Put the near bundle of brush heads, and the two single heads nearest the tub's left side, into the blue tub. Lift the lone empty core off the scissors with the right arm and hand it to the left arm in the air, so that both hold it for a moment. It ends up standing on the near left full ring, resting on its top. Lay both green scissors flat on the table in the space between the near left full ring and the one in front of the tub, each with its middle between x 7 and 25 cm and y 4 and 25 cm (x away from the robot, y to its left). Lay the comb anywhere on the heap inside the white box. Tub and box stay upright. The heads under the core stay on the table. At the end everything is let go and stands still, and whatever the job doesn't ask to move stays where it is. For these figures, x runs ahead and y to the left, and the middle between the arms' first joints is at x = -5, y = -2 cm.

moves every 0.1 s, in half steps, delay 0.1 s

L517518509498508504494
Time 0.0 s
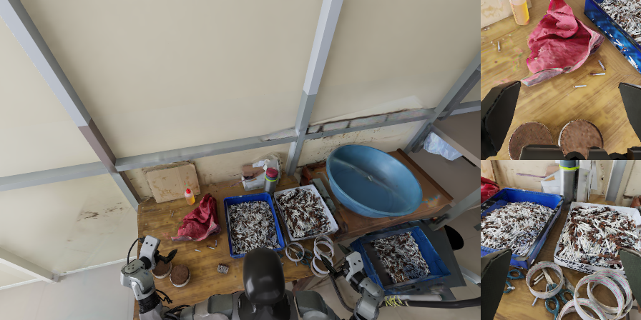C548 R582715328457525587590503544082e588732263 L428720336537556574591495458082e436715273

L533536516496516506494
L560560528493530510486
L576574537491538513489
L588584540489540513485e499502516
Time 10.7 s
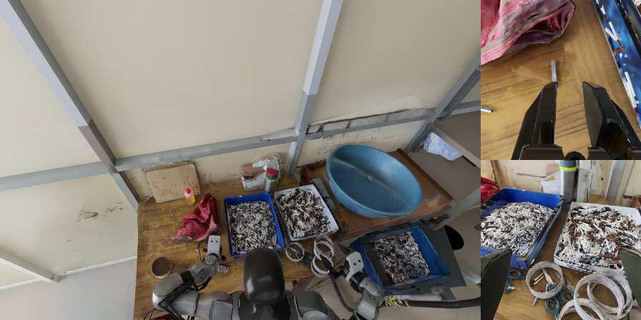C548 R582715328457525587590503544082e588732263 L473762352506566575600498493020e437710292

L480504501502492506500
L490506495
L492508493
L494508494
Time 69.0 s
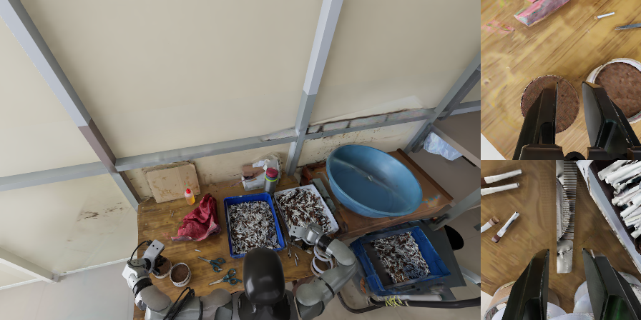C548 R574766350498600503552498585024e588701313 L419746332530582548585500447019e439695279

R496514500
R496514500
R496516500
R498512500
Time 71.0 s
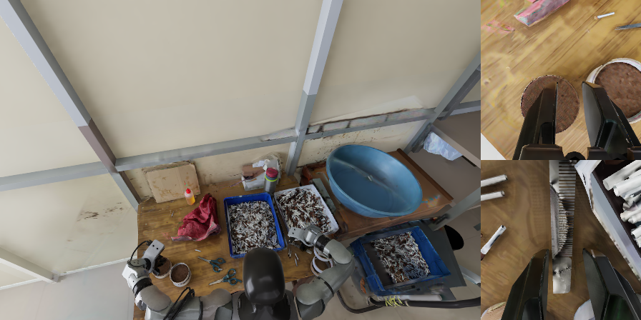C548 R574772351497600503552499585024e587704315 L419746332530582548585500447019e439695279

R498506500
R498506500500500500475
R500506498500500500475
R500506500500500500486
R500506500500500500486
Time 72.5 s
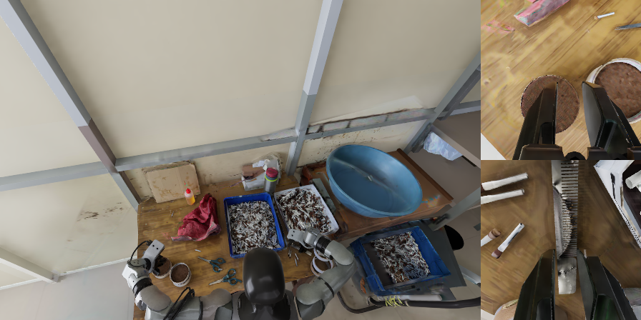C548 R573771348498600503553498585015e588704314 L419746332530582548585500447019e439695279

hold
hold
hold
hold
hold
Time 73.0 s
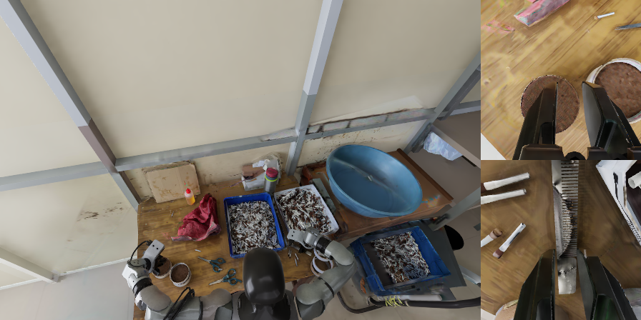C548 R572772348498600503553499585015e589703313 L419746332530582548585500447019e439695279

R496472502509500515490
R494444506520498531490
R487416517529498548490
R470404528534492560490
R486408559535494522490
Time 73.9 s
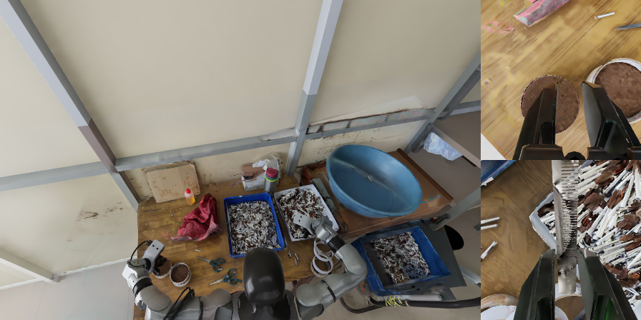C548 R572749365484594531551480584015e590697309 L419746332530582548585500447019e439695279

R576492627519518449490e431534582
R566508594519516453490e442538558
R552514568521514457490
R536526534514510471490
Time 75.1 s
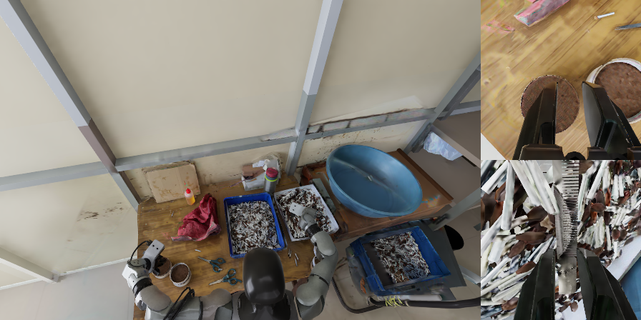C548 R584759387523586545546450574015e577708324 L419746332530582548585500447019e439695279

R500496504
R500496504
R500496504
R500496502
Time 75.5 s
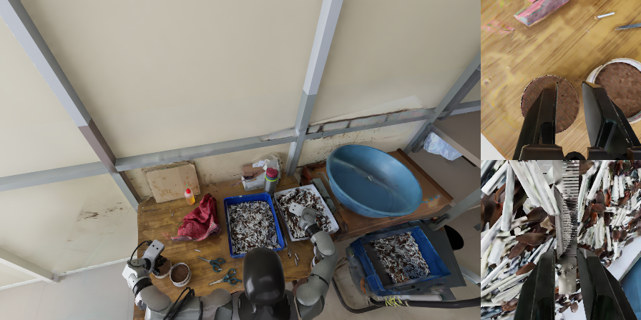C548 R584759387523586545546450573015e576708324 L419746332530582548585500447019e439695279

hold
hold
hold
R500496500500500498514
R502494500500500500514
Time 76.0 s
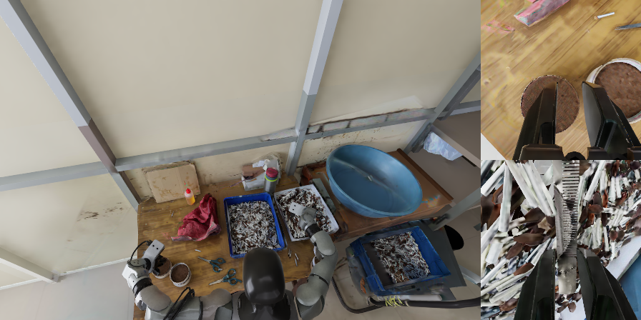C548 R584758388523586545545449573015e576708324 L419746332530582548585500447019e439695279

R499476492500500500511
R497460486
R500444468
R501442454
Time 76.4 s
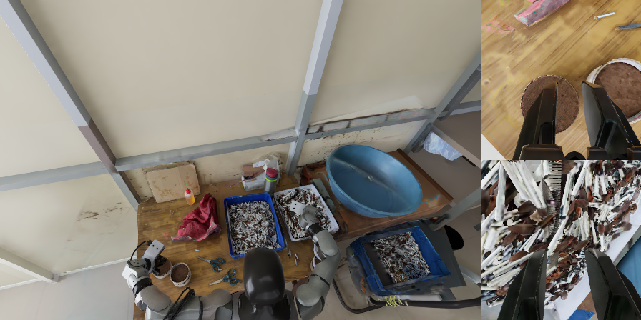C548 R584752387524585547544448573027e578705323 L419746332530582548585500447019e439695279

R504444446
R498452446
R496474464
R493494482
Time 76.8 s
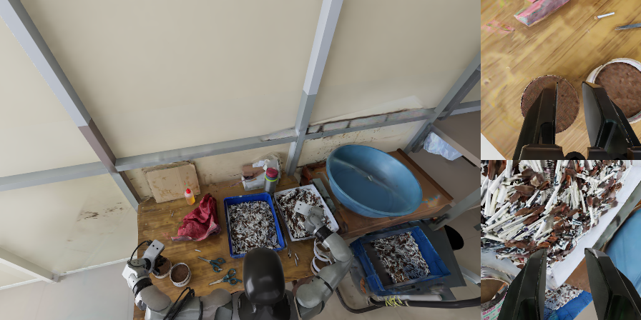C548 R586741379525585547545447572027e584698317 L419746332530582548585500447019e439695279

R492506493
R498504496
R498504496
R498502498
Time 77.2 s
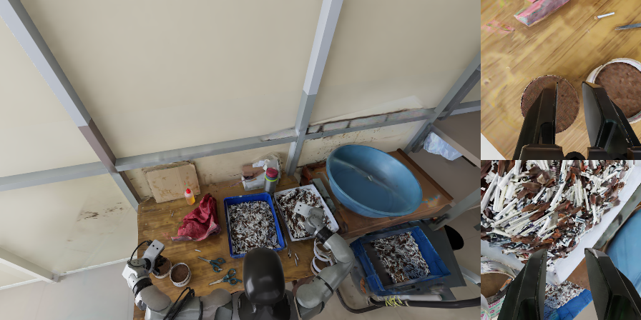C548 R585741377524586546544448573027e585697316 L419746332530582548585500447019e439695279

hold
hold
hold
hold
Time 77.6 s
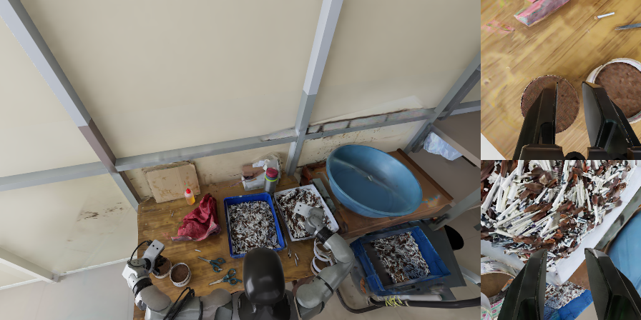C548 R585741377523586546545449574027e585697316 L419746332530582548585500447019e439695279

hold
hold
hold
hold
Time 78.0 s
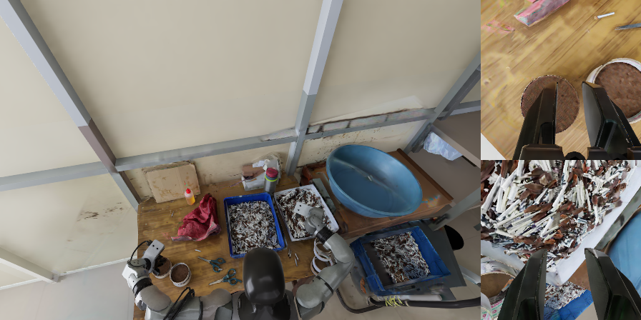C548 R585741377523586546545449574027e585697316 L419746332530582548585500447019e439695279

hold
hold
hold
hold
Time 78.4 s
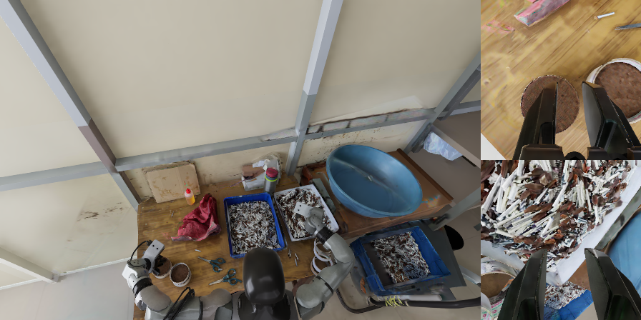C548 R585741377523586545545449574027e585697316 L419746332530582548585500447019e439695279

hold
hold
hold
hold
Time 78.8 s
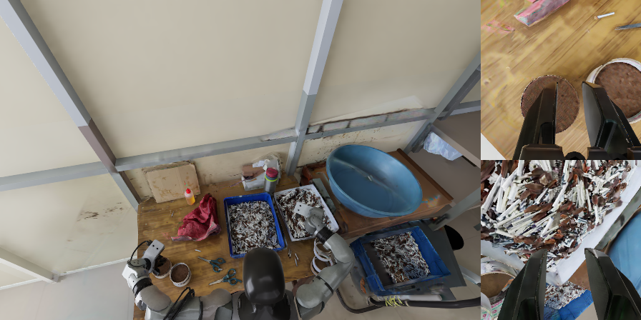C548 R585741377523586545545449574027e585697316 L419746332530582548585500447019e439695279

done
